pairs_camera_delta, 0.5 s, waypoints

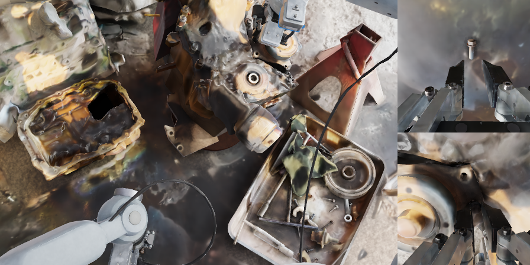R 138 -226 1015, -21 24 95, -96 -22 -15, 13. L -151 290 1106, 0 40 91, -99 -15 7, 20. Camera 1195, 0 -40 -92

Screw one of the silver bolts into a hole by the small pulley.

R: position x=+1 y=-3 z=-2 rotation rx=+0.2 ry=+0.0 rz=+0.0 grip=+15 | L: position x=+0 y=+7 z=+24 rotation rx=+0.2 ry=+0.0 rz=-0.2
